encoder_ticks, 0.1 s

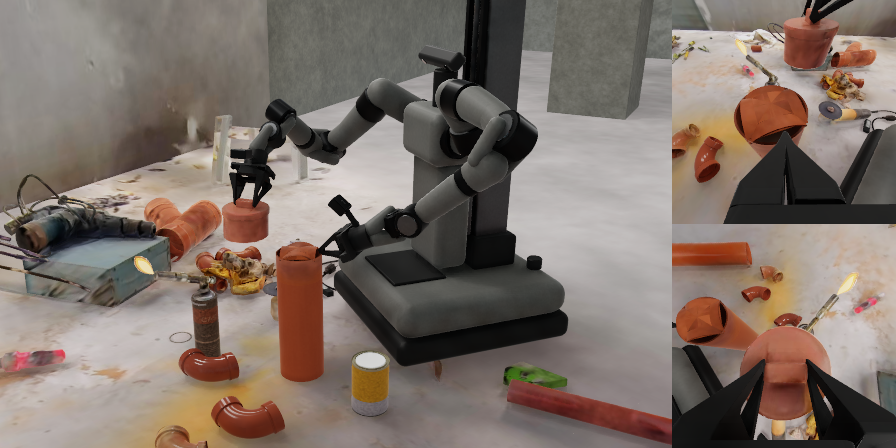R joints -27 38 -14 -134 29 83 -33, 484 -87 397, 40 49 -78, 78 -63 0, 48. L joints -61 81 -98 -125 52 -16 4, 353 121 324, 64 -63 -44, -70 -71 0, 0. Camera 891 1625 974, -33 -88 -34, -94 35 0
1735,2478,1887,527,2376,2998,1678,48,1355,2970,929,624,2639,1867,2099,0

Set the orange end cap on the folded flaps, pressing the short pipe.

1648,2497,1825,545,2384,2953,1607,4,1355,2970,928,626,2640,1874,2098,0
